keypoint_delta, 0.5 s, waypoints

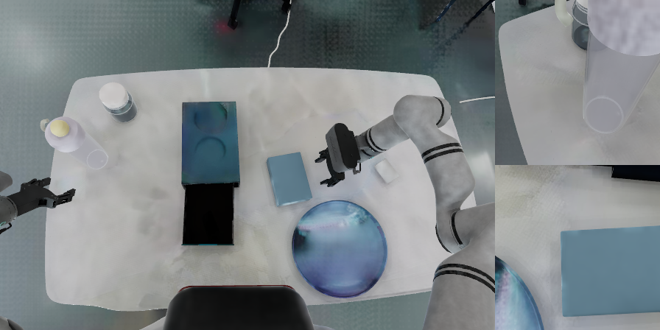R 257 778 229, -28 96 -6, -17 2 99, 57. L -412 763 167, 24 83 51, 92 -2 -40, 64. Camera 853, 7 95 29, 100 -7 0

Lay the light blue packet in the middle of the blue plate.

R494502506510504499502501506
